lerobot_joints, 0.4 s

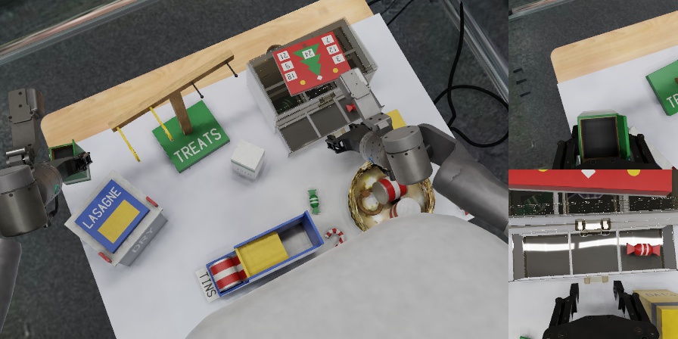R joints -14 37 -23 -95 52 35 -25, 352 -281 49, 50 1 -87, 2 -100 0, 44. L joints -27 42 43 -93 -79 53 34, 489 214 176, 47 -12 -87, -24 -97 1, 47. Camera 123 31 1012, 24 -12 -96, -44 -90 0
{"right_j1.pos": -13.7, "right_j2.pos": 36.5, "right_j3.pos": -22.9, "right_j4.pos": -94.9, "right_j5.pos": 52.3, "right_j6.pos": 34.8, "right_j7.pos": -25.1, "right_grip.pos": 61, "left_j1.pos": -26.9, "left_j2.pos": 42.3, "left_j3.pos": 43.2, "left_j4.pos": -93.3, "left_j5.pos": -78.6, "left_j6.pos": 53.3, "left_j7.pos": 33.6, "left_grip.pos": 64}

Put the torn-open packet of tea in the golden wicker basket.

{"right_j1.pos": -17.8, "right_j2.pos": 40.6, "right_j3.pos": -17.1, "right_j4.pos": -106.9, "right_j5.pos": 57.7, "right_j6.pos": 42.1, "right_j7.pos": -29.1, "right_grip.pos": 60, "left_j1.pos": -19.7, "left_j2.pos": 52.5, "left_j3.pos": 43.4, "left_j4.pos": -107.3, "left_j5.pos": -75.8, "left_j6.pos": 49.8, "left_j7.pos": 28.1, "left_grip.pos": 3}
